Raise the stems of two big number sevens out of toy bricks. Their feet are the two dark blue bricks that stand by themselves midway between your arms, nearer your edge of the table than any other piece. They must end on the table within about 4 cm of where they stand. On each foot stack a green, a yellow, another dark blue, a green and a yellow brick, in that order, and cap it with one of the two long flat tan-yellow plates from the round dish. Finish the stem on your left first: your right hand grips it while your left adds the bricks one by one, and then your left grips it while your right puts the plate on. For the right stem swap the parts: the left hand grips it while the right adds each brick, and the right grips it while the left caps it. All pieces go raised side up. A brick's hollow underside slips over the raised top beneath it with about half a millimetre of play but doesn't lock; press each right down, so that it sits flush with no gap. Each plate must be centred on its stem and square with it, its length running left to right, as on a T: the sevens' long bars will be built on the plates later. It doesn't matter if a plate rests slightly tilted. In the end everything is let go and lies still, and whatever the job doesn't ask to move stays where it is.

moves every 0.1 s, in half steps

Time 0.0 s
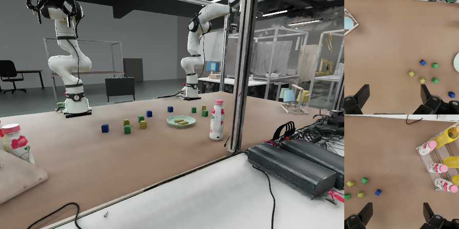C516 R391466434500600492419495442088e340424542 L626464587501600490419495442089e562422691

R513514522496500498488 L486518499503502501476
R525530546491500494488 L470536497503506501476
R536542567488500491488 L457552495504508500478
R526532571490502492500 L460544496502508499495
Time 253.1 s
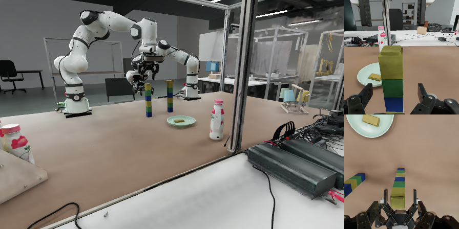C516 R459527550492599513416500445072e363435599 L459550552552529419416501446081e473475700

R459478490476502487500 L477448575503500501500
R452492482470502485500 L493440589507498500500
R452498475471502487500 L507446582508496502500
R449500470468502486500 L530436577519498505500
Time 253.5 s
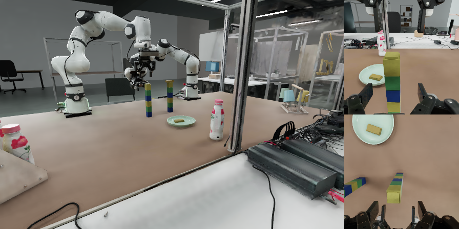C516 R455524550501600502416502445072e352434606 L453542560550528418415499448081e474470707

R450500467467502487500 L550430571527500507500
R450498464466502486500 L564424567533502508500e583356534
R458498469472502489500 L557444559533502508500e577374523
R457498472474502488500 L558450561534504510500
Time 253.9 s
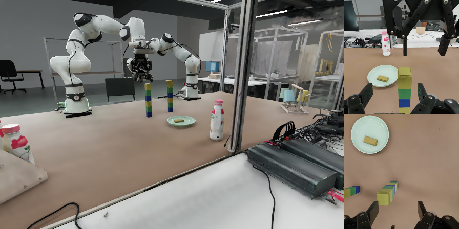C516 R450524547507599488416500446072e344438616 L458530565549536421415500447081e481457712

R457496472473500486500 L556456562537506511500
R454496470471500483500 L557450564537508511500
R457498475477498486500 L549466557533508508500
R452498475475498485500 L556470546538510509500
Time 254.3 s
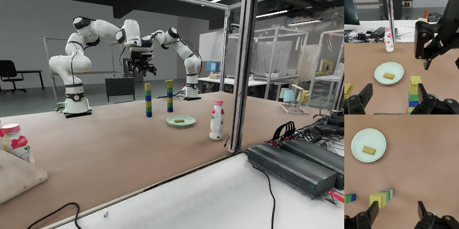C516 R446523545515596476416500446072e336443624 L464519570546547425414501448081e492443714

R450496474471498483500 L565472531542512512500
R451496476471500483500 L567472522544512511500
R450498479468500482500 L570486500545514513500
R451498481466500483500 L566504481545514513500
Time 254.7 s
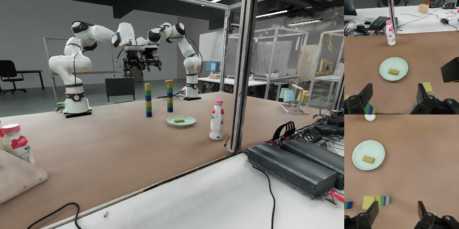C516 R442522543523591464416501446072e327451631 L473512568541561432413504451081e506432709

R451500481466500483500 L564512463543514514500e603448415
R461502482474502488500e442566540 L546518475533512508500
R464504482476502487500 L533518466530512510500
R468504486475504485500 L525520459530512510500
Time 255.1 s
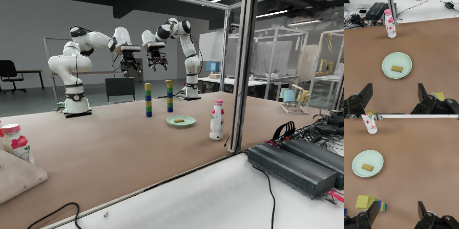C516 R439522542530583453417499445072e318459636 L483513561535573441411506455081e515427699

R469508491474504483500 L526520447531514509500
R472508492478506487500 L524514455526512508500
R471506494477506486500 L528512450524512509500
R474504495475506482500 L529514447525512511500
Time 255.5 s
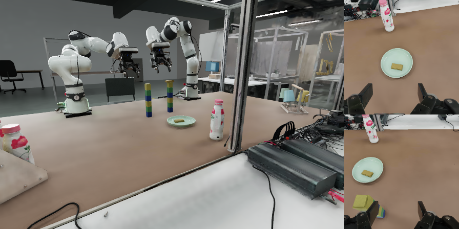C516 R437523544536575445417499445072e311467639 L489516552529581450409506458081e516428691

R475506497473504482500 L531516439528512511500
R475504494476504484500 L526512450522510505500
R476504496475504485500e449596517 L530524449523508503500
R479504496474504483500e450600514 L525538452525510503500
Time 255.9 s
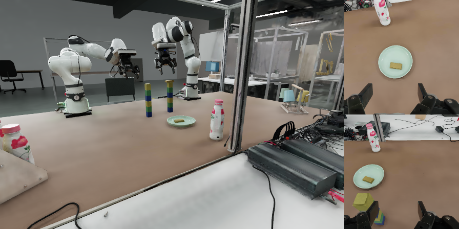C516 R436524546541565437417499445072e304477641 L495519544521589458408504462081e516431682

R481504500471504483500 L525550445529510506500
R484502496476506484500 L520540453524510502500
R485500498475504482500 L521546457524510502500
R488500500474504481500 L513554464526510505500
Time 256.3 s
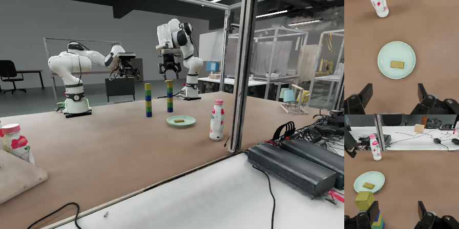C516 R436526548546554429416499445072e298488642 L501528537517594469407505465081e514437671

R490504503471504480500e458580493 L512562465528512508500
R490500499476504484500e467556492 L507546470522510505500
R495498499475504485500 L508548472522510505500e492552437
R496498498473504486500 L503552475523510507500
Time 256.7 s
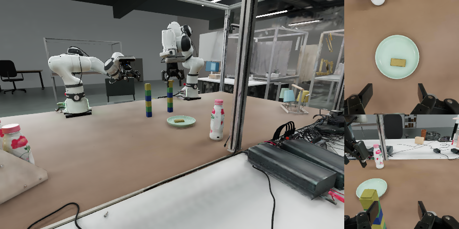C516 R436528551550543424416500445072e294497641 L505539533512597480406505467081e513444661

R500500500469504484500 L503560475525512511500
R499496498473504486500e484552493 L500546477520512509500
R512496504479504489500e503528501 L505550474521512508500
R523502512487502494500 L506550475522512510500
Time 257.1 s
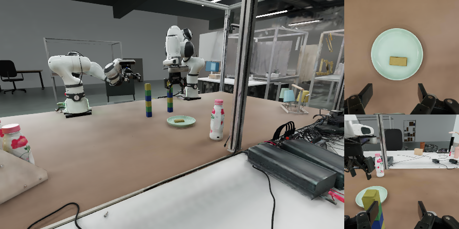C516 R437529553552531420416500446072e292505640 L508551530508599491405505470081e514453652

R534514517 L505556474525512511500
R530514510e538480517 L501540474520510509500
R535516504e551476523 L500544472520512509500
R540518501 L498548473521512511500e523594437
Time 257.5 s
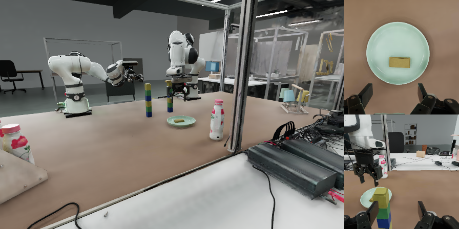C516 R442530557553528420416500445072e295505642 L511562528503600502404503472081e518464643

R544526504 L496550474522512513500e531608435
R538526501502504503500 L499538475517512509500
R535524500e556462520 L497534476509512504500
R529522499e550458517 L493524481504510502500
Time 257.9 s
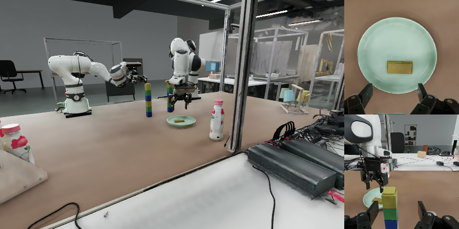C516 R448532559552527419416499446072e301505644 L513574526499599511403502475081e521477635

R525522499 L487512487501508502500
R519522500507504503500 L487502489499508503500
R516522500507502503500 L487492489499506503500
R512518497505502504500e530450507 L490488487498506504500
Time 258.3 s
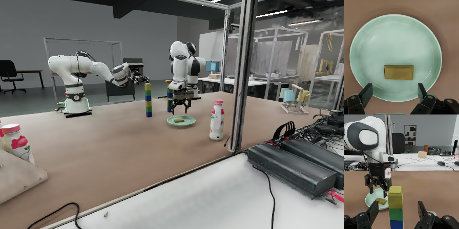C516 R452534560552526419416500446072e305504645 L513580526500599512403503476081e521482634

R510516497505502504500e530448507 L491486485498506504500
R509518495505504504500 L491486485498504504500
R507518496508504505500 L490488483496504505500
R510516497508502505500e529450506 L490488483496504505500
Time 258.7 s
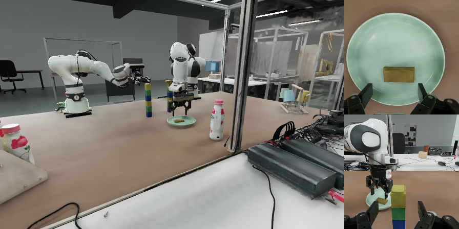C516 R453535560552526419416499446072e307502646 L513583526500599512403503476081e521483633

R507512496505502504500 L491484485496504505500e501508497
R503510493507502503500 L489476486496506505500e499506498
R500510493507504503500 L492472484497506502500
R500508493505502504500 L492468486498506501500
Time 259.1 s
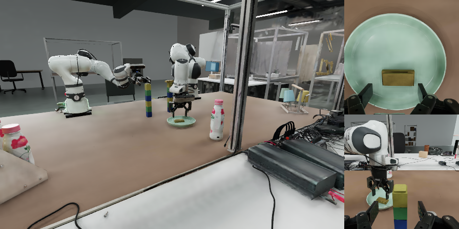C516 R454535561552527419416500446072e308501646 L513585525498599512403501475081e521485633

R499508491505502504500 L491466489498506501500
R499508491505502504500 L490466492498506501500
R500508493507502503500 L494470494
R499506494505502501500 L496478500
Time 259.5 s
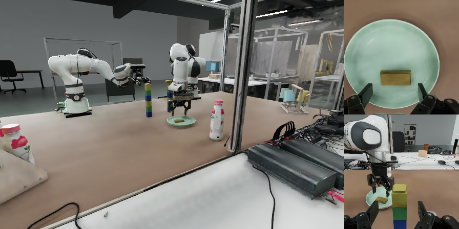C516 R454536560551528419416499446072e310498646 L512582524499599510403501477081e521485633

R499504498 L498488504
L500494504
L500498504
L500498504
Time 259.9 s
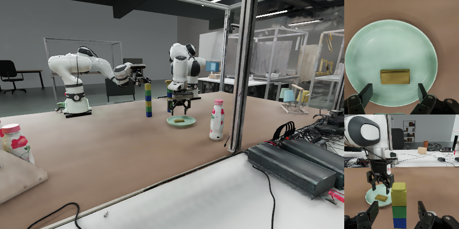C516 R454537560551530419415500447072e311496646 L512581524499599510402501478081e521485633

R498496501 L502498503
R497496499 L502498503
R497496499 L502498503
R497496499 L502498503
R497496499 L502498503
R497496499 L500498504
R497496499
R498496497
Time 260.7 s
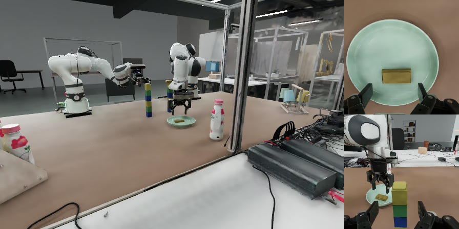C516 R454537560551530420416500446072e310496646 L512580524498599511403501478081e521484633

R498494497 L497500502
R500494496 L496502500
R500496496 L496502500
L496502500
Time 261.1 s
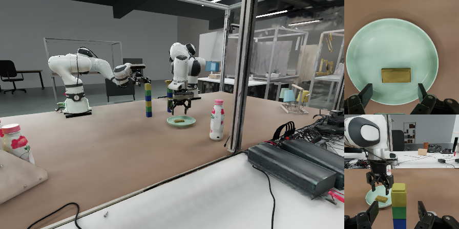C516 R454536560551529419416500447072e310497646 L512581524498599511402501478081e521484633

hold
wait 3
R509508488 L502522496
R514514477 L504540495500498500500
R518516473 L504548495
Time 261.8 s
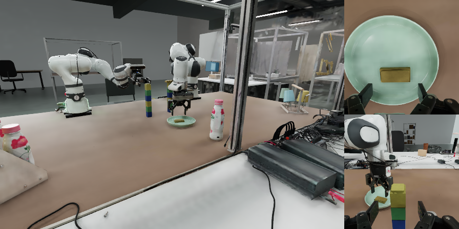C516 R454536558551528419415499447072e311498647 L511582525498599512403500478081e521484633

R524516467 L506554491
R525514468e554480507 L507554489
R526512473e551476507 L506550487
R520512483 L505538485
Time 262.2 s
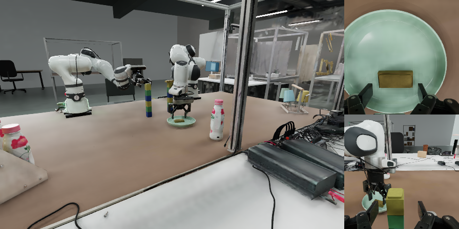C516 R456537553551526418415499447072e316498647 L512588526498599512403501477081e521487633

R519514489505500504500 L502526485
R518516491505500504500 L501518483
R521516492507500503500 L501514483
R523518491508500505500 L501514483
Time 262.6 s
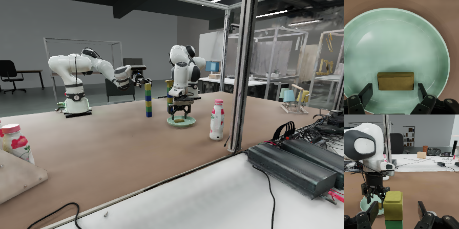C516 R457537551551526418415499447072e318498648 L512589526498599512403501477081e521488633

R523518491508500505500 L501514483
R520518498508498505500 L500510484
R516516504508498505500 L497506488
R513516506508498505500 L496500493
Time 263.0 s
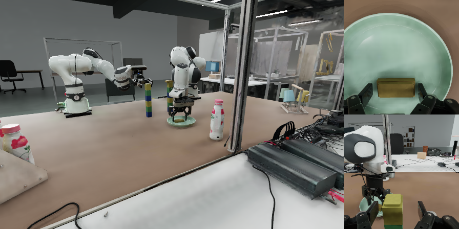C516 R458537550551525418415499447072e320498648 L513592524498599511403500477081e522490632

R513516506508500505500 L496498498
R513516506508500505500 L498496501500498500492
R513516506508500505500e525458499 L499496503500498500492
R512516504508500505482e525456499 L502498503500496500460
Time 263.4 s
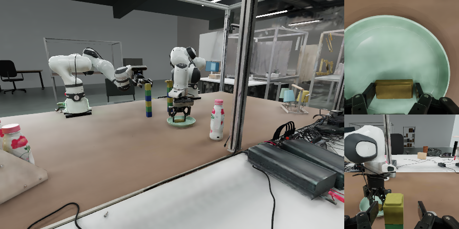C516 R458538550551525418415499447072e321497648 L512592524498599511402500478071e522491632

R511514503509500504482 L502498503500496500460
R508510502509500504460 L502498503500498500460
R505504501507500503460 L499502505502498499460
R501502502503500501460 L499502505502498499460
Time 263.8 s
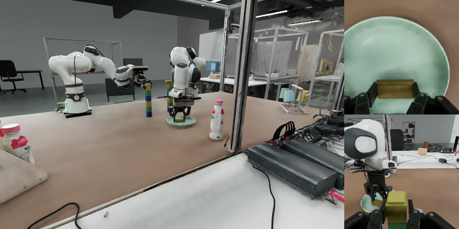C516 R460539550550530419415500447035e324493648 L512591523498599510403500477063e522491632

R499500503498498501462 L500502504502500499460
R498500501496498500468 L501500506
R498500501496498500468 L503500505
R497500499496500500468 L502500503
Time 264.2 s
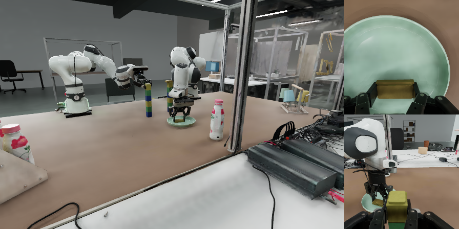C516 R460539550551530419415500447032e324491648 L512591523498599511403500476063e522491632

L500500504
L500500504
L500500504
L500500504
L500500504
L502500503
L502500503
L502500503
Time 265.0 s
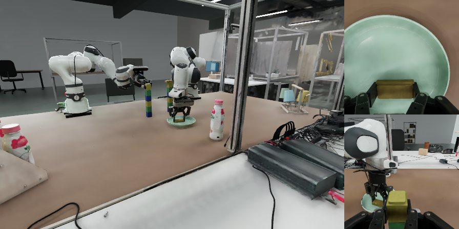C516 R460539551551529419416499446032e324493648 L512591524498599511403500476063e522491632

hold
hold
hold
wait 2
R497502499 L503470501500498500490
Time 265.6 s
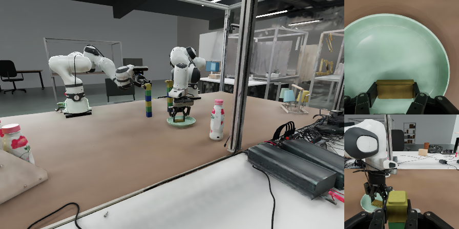C516 R460539550551529419415498447032e323493648 L512591524498599511403501477063e522490632

R497504499 L503440501
R498508501 L502410499500496500490
R500508500 L502414499
R500508500 L493406504500492500490
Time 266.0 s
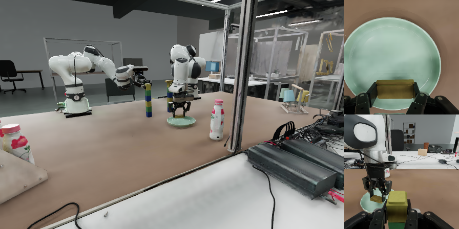C516 R460539550551529419415499447032e323493648 L512582524497599512403500476063e522487632

R500508500 L486408511503490501490
R500508500 L477404516503486501490
R500508500 L481424511502488499490
R500508500 L474426516502488499490
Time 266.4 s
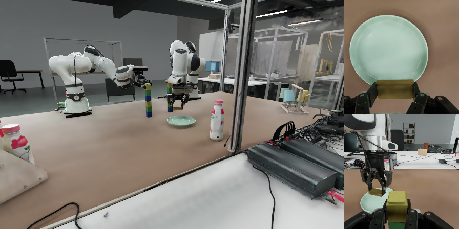C516 R460539550551529419415499447032e323493648 L508570526496599514404499473063e521481634

R500508500 L467426520502488499490
R500508500e504490500 L461420524502488499490
R501508502e504488500 L469432519501490497490
R501508502 L467428522502488499490
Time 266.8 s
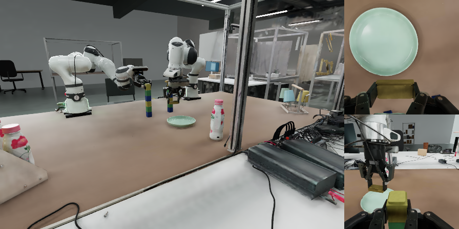C516 R460539550551528419415500447032e323493648 L502561529495599515405500470063e519476636

R501508502 L465424523502488499490
R501508502 L462418525502486499490
R501508502 L471432518500488500490
R501508502 L467428520500488500490e485470521
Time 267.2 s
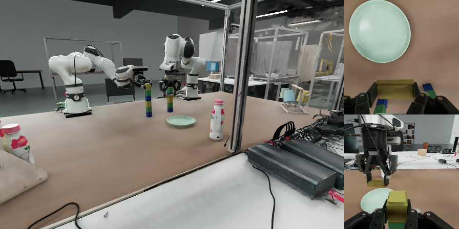C516 R460539550551528419415500447032e323493648 L496551533494598517406500466063e517471639

R501506502 L467426522502488499490e485472521
R501506502 L456420524501486502490
R501506502 L455434515500488504490
R501506502 L448430515500488507490
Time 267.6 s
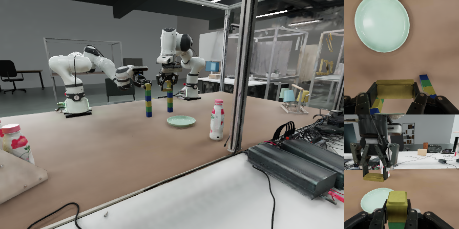C516 R460539550551528419415500447032e323493648 L492542537496598518407503463063e515467642

R501506502 L447426516500486507490
R501506502 L440418517501486506490
R501508502 L449430512500488507490
R501508502 L440436513500488507490
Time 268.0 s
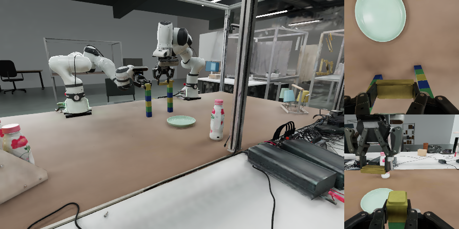C516 R460539550551528418415500447032e323493648 L485533541494598519409503459063e514464644

R501508502 L433444517500486507490
R501508502 L421442524501486506490
R501508502 L434452519501488506490
R501508502 L427464523500488507490
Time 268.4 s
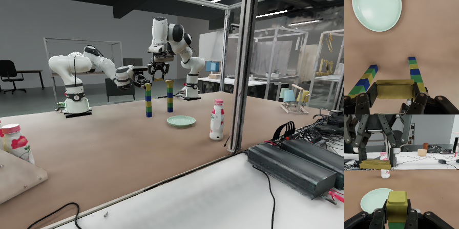C516 R460539550551528418415500447032e323493648 L477527546493598520411503455063e513463646

R501508502 L427476523500488507490
R501508502 L427484526501488509490
R501508502e506476499 L431488525502488508490
R501506502e506476499 L446488519501488509490
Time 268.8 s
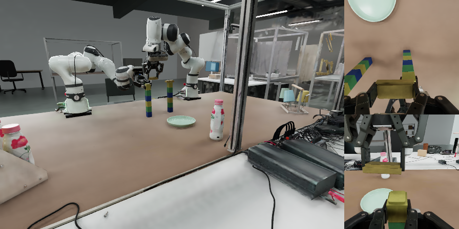C516 R460539550551527418415500447032e323493648 L468526550493597521412504452063e510462648

R499508503 L458496511501490509490
R498508501 L468502505499490510490
R498508501 L472506500499490510490
R498508501 L473506498499490510490e487494513
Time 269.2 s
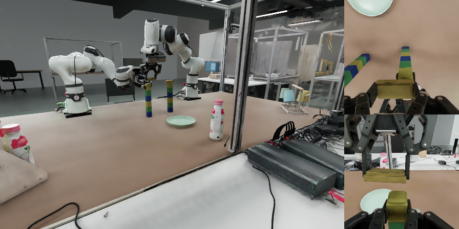C516 R460539550551527418415500447032e323493648 L464528552492597523413504451063e508462649

R498508501 L473504498498492508490
R498508501 L476504496495492508490
R498508501 L475510494497494507490
R498508501 L474512492495494508490
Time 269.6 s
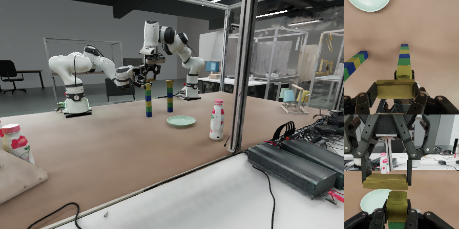C516 R460539550551527418415500447032e323493648 L463529554491597523414504450063e507462650

R498508501 L479506489495494508490
R498508501 L482502485495494508490
R498508501 L485496486495494508490
R498508501 L486494485495494508490
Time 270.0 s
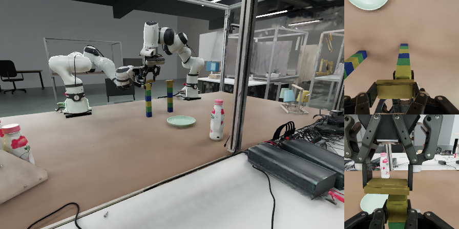C516 R460539550551527418415500447032e323493648 L462531554491597523414504449063e506462651

R498508501 L486492485495496508490
R498508501 L485492486495496508490
R498508501 L487494489496496505490
R498508501 L491496494
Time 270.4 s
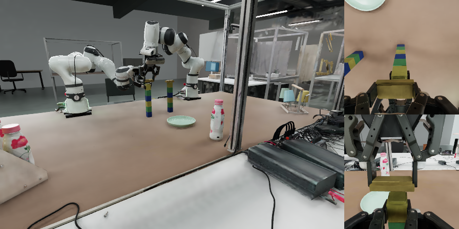C516 R460539550551527418415500447032e323493648 L461530552488597521414501448063e506462651

R498508501 L495498499
R498508501
R498508501
R498508501
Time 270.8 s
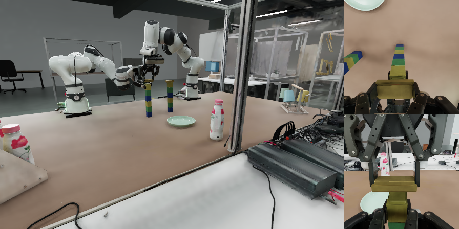C516 R460539550551527418415500447032e323493648 L460530552488597521415500448063e506462651

R498508501
R498508501
R498508501 L500504500
R498508501 L500508500499500498490
R498508501 L497514499
R498508501 L497516499496502498490
R498508501 L497518499
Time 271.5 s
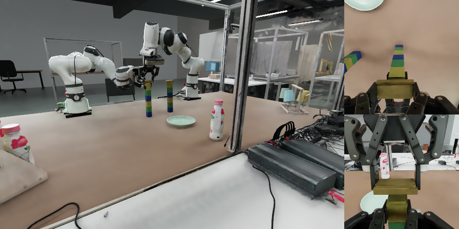C516 R460539550551527418415500447032e323493648 L460532552488597520415500447063e505462652

R498508501 L500518500
R498508501 L503512501
R498508501 L504508500
R498508501 L506504499
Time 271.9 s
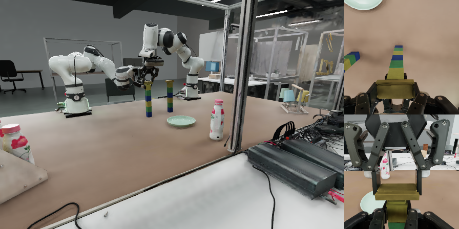C516 R460539550551527418415500447032e323493648 L459533552488597519415500447063e504461652

R498508501 L506502499
R498508501 L504500500
R498508501505498504490 L504500500
R498508501505498504490
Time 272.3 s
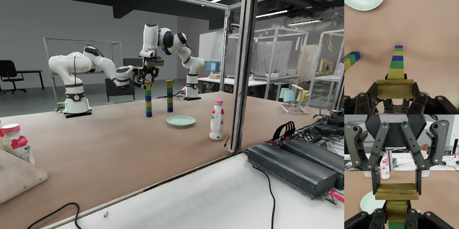C516 R460539550551527418415499447032e323493648 L459533552488597519415500447063e504461652

R498508501505498504490 L504502500
R498508501505498504490 L504502500
R498508501505498504490 L504502500
R498508501505498504490
